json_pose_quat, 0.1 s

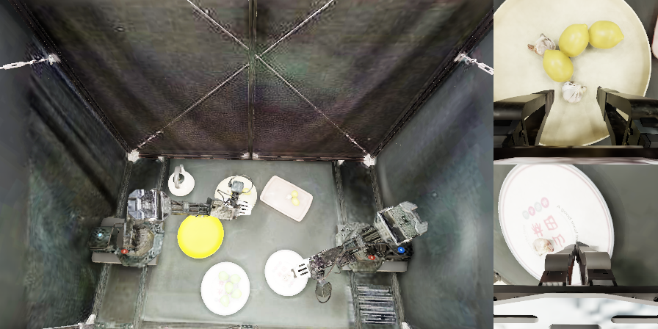R -104 -204 17, -16 36 -92, 35 -85 -40, 0. L 178 61 31, 46 -8 -88, -17 -99 1, 49. Camera -233 1 1252, 45 1 -89, 3 -100 0
{"right": {"position": [-0.104, -0.204, 0.017], "rotation": [0.198, -0.960, -0.192, 0.043], "gripper": 0.000}, "left": {"position": [0.178, 0.061, 0.031], "rotation": [0.023, 0.967, -0.080, 0.241], "gripper": 0.049}}

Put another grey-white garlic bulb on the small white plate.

{"right": {"position": [-0.101, -0.212, 0.011], "rotation": [0.184, -0.963, -0.193, 0.041]}, "left": {"position": [0.182, 0.066, 0.016], "rotation": [0.016, 0.968, -0.083, 0.237], "gripper": 0.050}}
